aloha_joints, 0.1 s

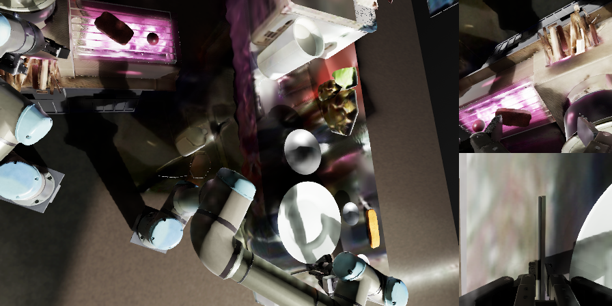R joints -10 -90 73 -74 -90 -35, 50 -746 433, 0 1 -100, 90 44 1, 13. L joints 73 -128 113 -104 -82 -15, 369 320 419, 49 1 -87, -2 100 0, 88. Camera 0 8 1276, 33 -32 -89, 32 -85 42
[1.282, -2.228, 1.968, -1.817, -1.429, -0.263, 1.00, -0.172, -1.563, 1.278, -1.293, -1.576, -0.607, 0.15]

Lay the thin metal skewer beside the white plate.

[1.282, -2.228, 1.968, -1.817, -1.429, -0.263, 1.00, -0.172, -1.556, 1.239, -1.263, -1.576, -0.607, 0.14]
